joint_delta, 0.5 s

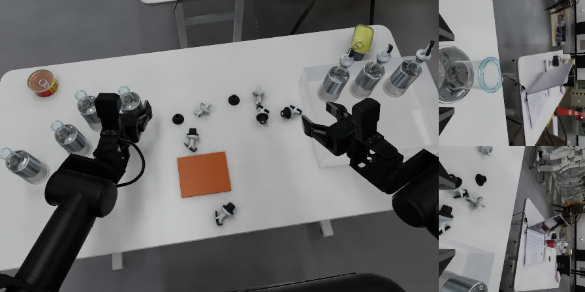R joints 3 -48 21 -105 -45 15 -3, 506 -253 124, 85 34 -41, 37 -93 -1, 68. L joints -25 30 -41 -74 44 12 15, 627 200 77, 89 -17 -42, -19 -98 0, 74. Camera 161 39 879, 37 -6 -93, -15 -99 0

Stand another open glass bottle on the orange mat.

R510457579411594485664501 L500500500500500500500501
